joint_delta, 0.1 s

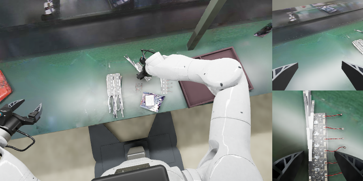R joints -11 -62 -38 -71 114 27 -15, 488 -140 18, 26 14 -96, 45 -90 -1, 59. L joints 104 -73 -140 -113 15 37 -81, 359 412 235, 74 -30 -60, -39 -92 -1, 90. Camera 145 -25 958, 25 -4 -97, -18 -98 0

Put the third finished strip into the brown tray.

R493493498515497503507499
